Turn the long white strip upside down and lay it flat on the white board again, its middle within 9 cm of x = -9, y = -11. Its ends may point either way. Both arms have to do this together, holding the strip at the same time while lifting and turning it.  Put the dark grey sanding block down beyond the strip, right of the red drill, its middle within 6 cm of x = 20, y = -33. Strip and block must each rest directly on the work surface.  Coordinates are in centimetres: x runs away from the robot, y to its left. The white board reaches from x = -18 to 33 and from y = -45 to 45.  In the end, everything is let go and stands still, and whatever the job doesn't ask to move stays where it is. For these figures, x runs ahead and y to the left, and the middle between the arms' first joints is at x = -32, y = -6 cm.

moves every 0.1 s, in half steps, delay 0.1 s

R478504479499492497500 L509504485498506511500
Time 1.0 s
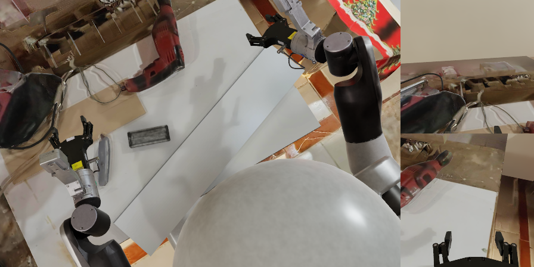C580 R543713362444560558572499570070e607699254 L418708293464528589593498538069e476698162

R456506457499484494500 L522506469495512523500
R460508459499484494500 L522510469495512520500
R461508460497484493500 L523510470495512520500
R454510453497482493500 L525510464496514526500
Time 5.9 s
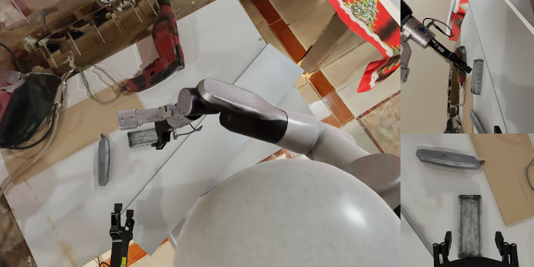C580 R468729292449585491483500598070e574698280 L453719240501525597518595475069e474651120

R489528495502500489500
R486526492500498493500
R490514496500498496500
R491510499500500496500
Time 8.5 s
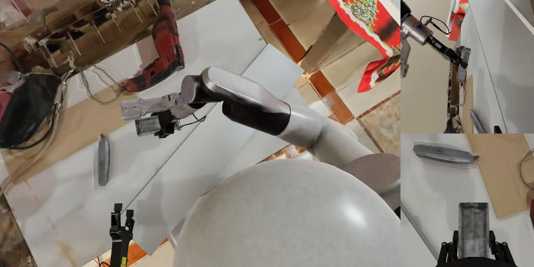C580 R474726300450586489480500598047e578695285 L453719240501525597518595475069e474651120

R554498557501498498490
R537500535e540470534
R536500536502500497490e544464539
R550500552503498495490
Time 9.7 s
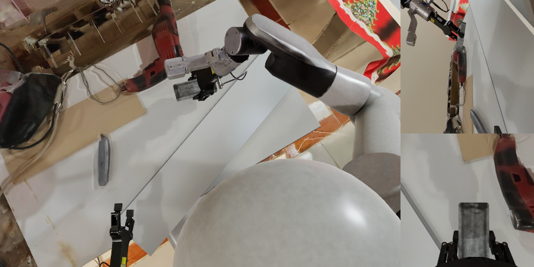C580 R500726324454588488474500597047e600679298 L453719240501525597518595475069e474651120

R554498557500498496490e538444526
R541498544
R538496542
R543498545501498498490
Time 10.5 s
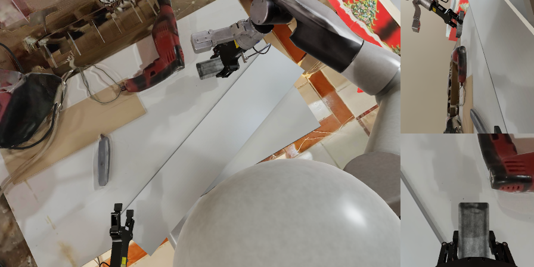C580 R515726341457589487471500596047e607666303 L453719240501525597518595475069e474651120

R538500568
R522500572502498497490e477472526
R509502573e463470534
R501496571503496499490
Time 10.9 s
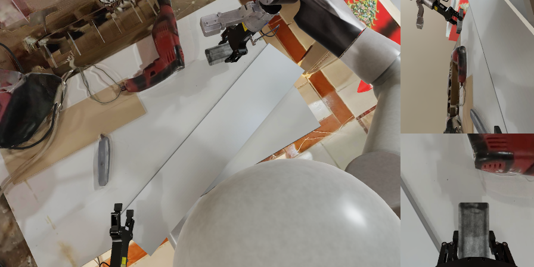C580 R521728354460590486469501595047e603663307 L453719240501525597518595475069e474651120

R497508559
R492518547
R494518536500498500490
R495512527e473480517
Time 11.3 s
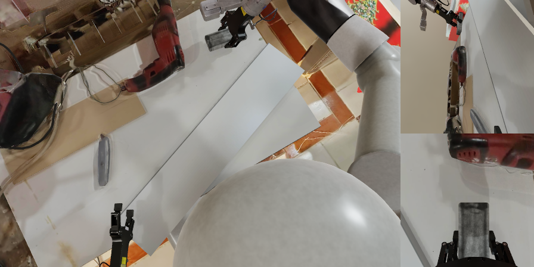C580 R521732365460590485467501594047e595661311 L453719240501525597518595475069e474651120

R496512514e487480513
R502514508
R498514503
R497514501
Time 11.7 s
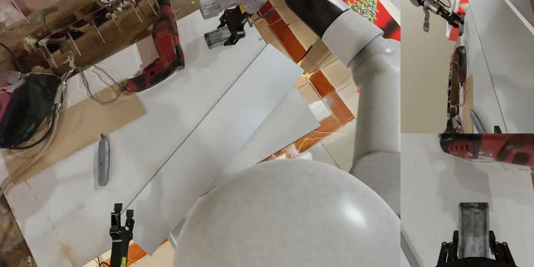C580 R520734366460591486466500594047e593660312 L453719240501525597518595475069e474651120

R500514500
R500514500e500488504
R500514500e499486506
R506506506
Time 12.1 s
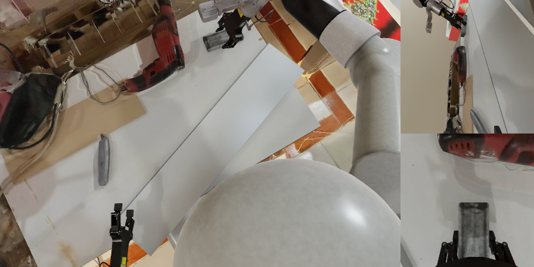C580 R520738365460590485466501594047e592660312 L453719240501525597518595475069e474651120

R503500507
R500498504
R499496502
hold
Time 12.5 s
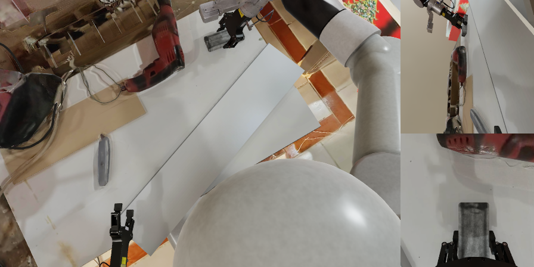C580 R520738366460590485466500594047e591659313 L453719240501525597518595475069e474651120

hold
R501498503
R501498503
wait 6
R500500500501500498524
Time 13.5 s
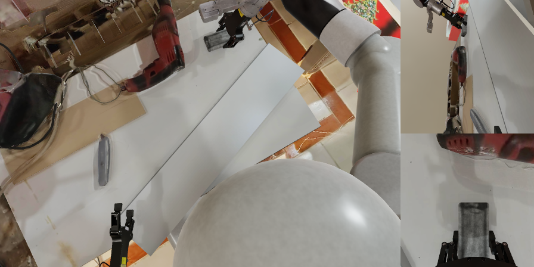C580 R520738366460590486466500594047e591659313 L453719240501525597518595475069e474651120

R500500500501500498524
R500500500500500500518
hold
hold
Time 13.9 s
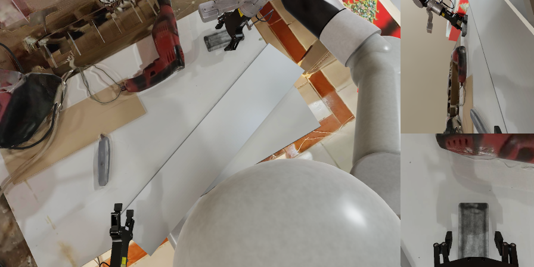C580 R520738366460591486467500594069e592658313 L453719240501525597518595475069e475650120

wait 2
R500478500 L517500475505500503500
R500456500 L537500452509500505500
R496442502 L544510436507498504500
R497460501 L529508457
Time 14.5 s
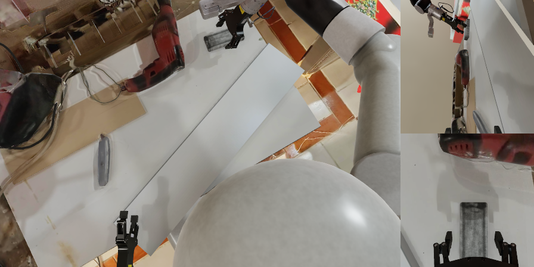C580 R521731366460591486467501594069e594656313 L459718233501519598514597482069e478647120

R494468487505496503500 L529508457502498504500
R492468471509492505500e544474494 L537502448507500507500e538482500
R490466466510490506500e547472492 L545508438507500504500e540482499
R501478479508492502500 L528506458
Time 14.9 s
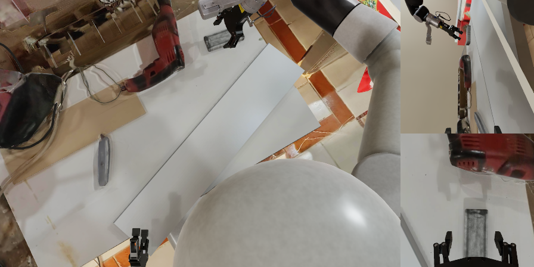C580 R519725362458590488463494593069e600653312 L467718223500513599510599487069e484644119

R494492471510492506500 L528508458505498503500
R488504458513488510500 L537506448509498508500
R489508446513486510500 L545512438506498506500
R494506464509492505500 L529508461
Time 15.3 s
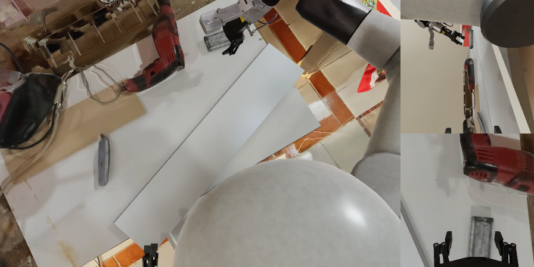C580 R516724355452588493457484589069e607652309 L474719214499507600505600493069e488643120

R493506458510490506500 L521534480
R487506452515486509500 L523552486
R490508447512484507500 L521554489
R497506470505492503500 L510530495
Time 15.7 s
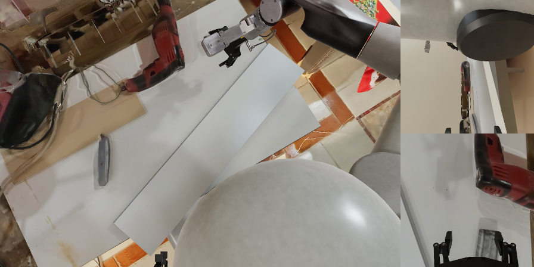C580 R514724346448585497451473583069e613652306 L478727210499508600505600492069e490647121

R497506475505494503500 L504526500
R495506474509494505500 L505530503
R496506472507492504500 L505530503498500499500
R497506477505494503500 L503524502
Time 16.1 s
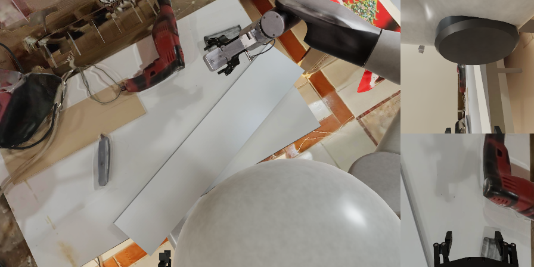C580 R513725342445584499449468580069e616651304 L479732211499508600506599492069e490652122

R497504482503496502500 L503520502
R499506483503496502500 L503516502
R497504486503496502500 L504514500499500497500e487510502
R498504485502496501500 L504514500e487510502
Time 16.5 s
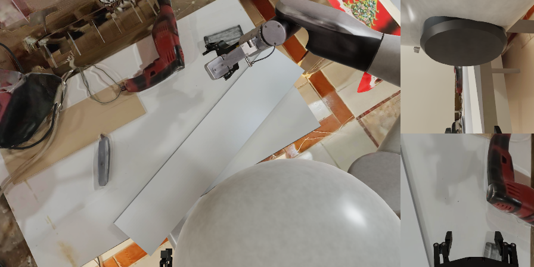C580 R512725339443582500448464577069e617651303 L480735211499509600507599491069e490655123

R497502486503496502500 L504516500
R498504487 L502514501
R501504491 L500506500
R502504497
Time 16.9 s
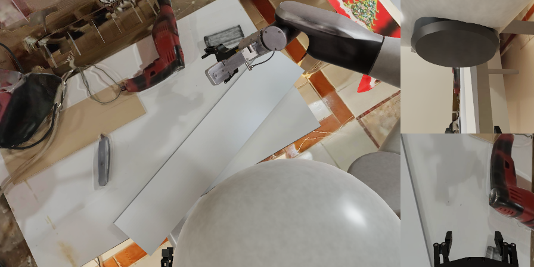C580 R511725337442582500447463576069e618651303 L480738211499509600507599491069e489657123

hold
hold
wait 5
R502528492 L501502510
R506558487 L502502520502504501500
